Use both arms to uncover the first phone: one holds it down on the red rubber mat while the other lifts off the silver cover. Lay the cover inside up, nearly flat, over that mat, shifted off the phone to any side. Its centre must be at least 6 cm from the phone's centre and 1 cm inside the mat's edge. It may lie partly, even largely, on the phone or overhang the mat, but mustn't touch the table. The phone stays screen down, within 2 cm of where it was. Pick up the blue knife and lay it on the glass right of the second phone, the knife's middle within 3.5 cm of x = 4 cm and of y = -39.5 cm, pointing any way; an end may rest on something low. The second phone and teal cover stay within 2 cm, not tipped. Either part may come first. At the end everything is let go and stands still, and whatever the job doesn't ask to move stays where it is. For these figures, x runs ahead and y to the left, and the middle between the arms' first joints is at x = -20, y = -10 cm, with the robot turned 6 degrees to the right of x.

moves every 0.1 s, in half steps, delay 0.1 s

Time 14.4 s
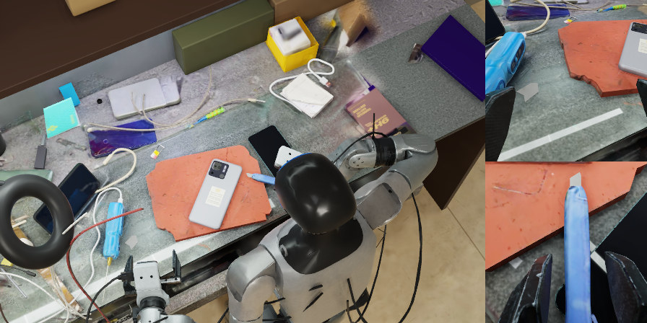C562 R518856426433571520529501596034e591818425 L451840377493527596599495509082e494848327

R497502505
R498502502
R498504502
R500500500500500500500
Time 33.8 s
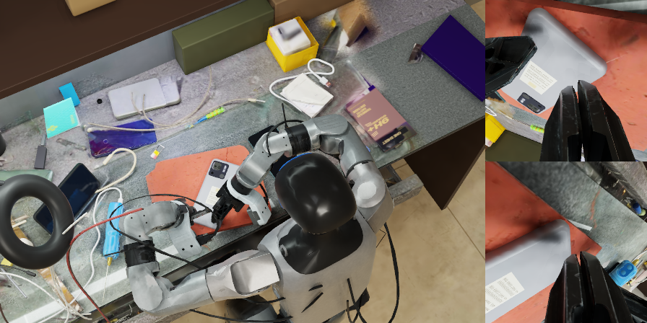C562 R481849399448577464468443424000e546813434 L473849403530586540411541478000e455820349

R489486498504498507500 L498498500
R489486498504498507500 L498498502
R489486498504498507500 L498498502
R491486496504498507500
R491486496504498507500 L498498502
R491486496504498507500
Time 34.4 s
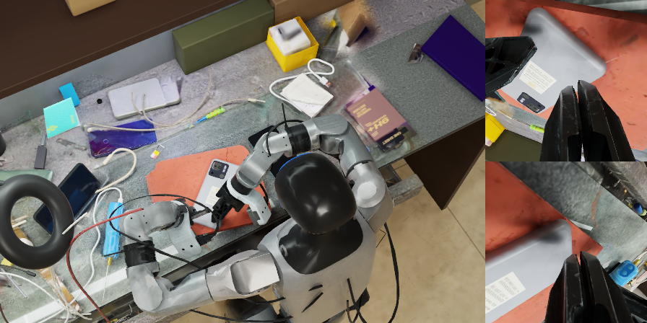C562 R481849399448577464468443424000e546813434 L472849403530586540411541478000e455820349

R491488498503498505500
R491488498503498505500
R492488500503498505500
R492488500503498505500
R487492498503498505500 L498504498
R485494497503498505500 L497508496
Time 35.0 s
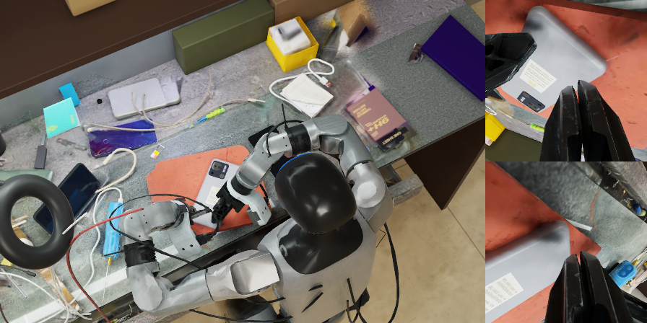C562 R481849399448577464469443424000e546813434 L472849404530586541411541478000e455820349

R485494497503498505500 L499508496
R487494498503498505500 L499508496
R487496496503498505500 L500508498
R487498496505498505500 L499510496
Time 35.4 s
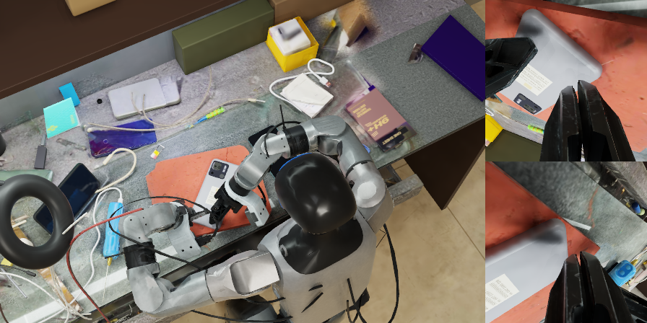C562 R479849398447577464469443424000e545813433 L472850403529586541412541478000e456821348

R487498495505498503500 L499510496
R487498496 L499510496
R487496498 L499508496
R490498502503500505500 L500508498
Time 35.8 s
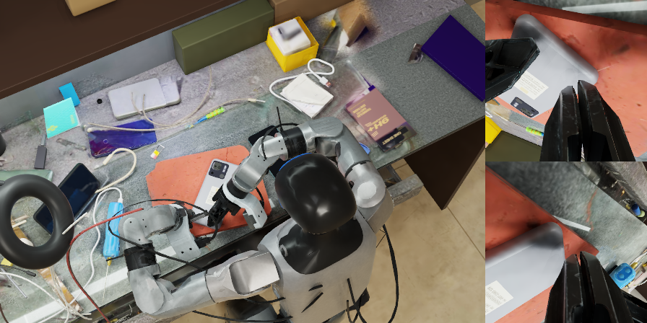C562 R478850397448577464469443424000e544814433 L472852403530586541412541477000e456822348

R492502502503500505500 L500510498
R492502500503500505500 L500510498
R494504501 L499510496
R496502501504498501500 L499508496498500500500e499492494
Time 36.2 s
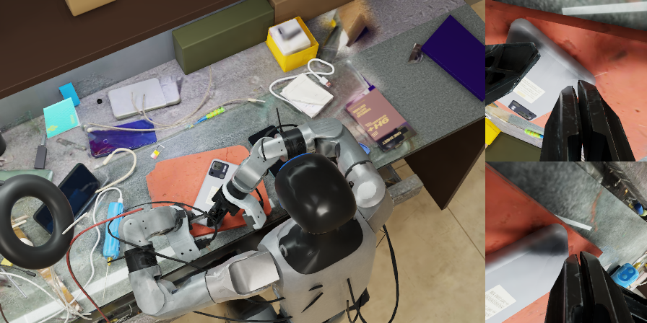C562 R478851398447577464469444423000e544814432 L471853403530586541412541477000e456824348

R498502500 L499508494e497488495
L499508494
R496496499 L504506497
R496496499
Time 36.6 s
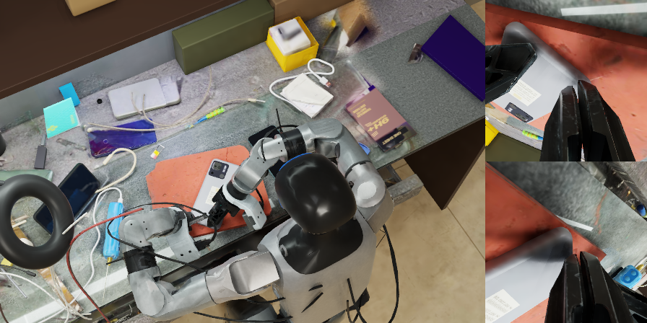C562 R478852398448578465469444423000e544815432 L471854402530586541412541477000e456823347

R496496499 L501502496
R496496499 L501502496
R496496499 L501502496
R496496501 L501502496
R498496500 L501502496
